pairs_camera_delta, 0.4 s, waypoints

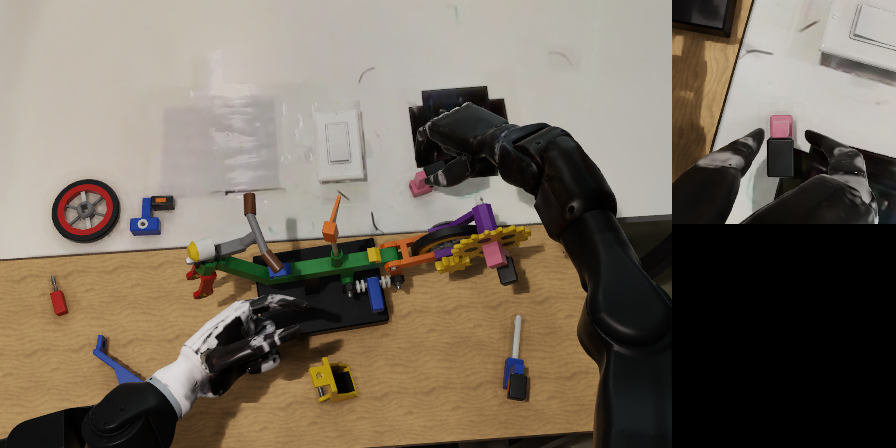R 121 -75 1159, -38 47 80, -34 -87 35, 31, tips 15 86 170, 14 133 189, 6 91 124, -8 97 116, -31 110 118. L -42 102 901, 92 -25 -30, 14 -50 86, 36, tips -12 93 164, -12 151 170, -3 110 116, 11 112 111, 35 114 109. Camera 1118, 0 -35 -94

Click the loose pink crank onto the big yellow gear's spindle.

R: position x=-3 y=+8 z=+11 rotation rx=-0.1 ry=+0.1 rz=-0.2 grip=-31 thumb thumb_x=-1 thumb_y=+6 thumb_z=-2 index index_x=+0 index_y=-10 index_z=-3 | L: position x=+0 y=+0 z=+0 grip=+7 thumb thumb_x=+0 thumb_y=+1 thumb_z=+0 index index_x=+0 index_y=+0 index_z=+0
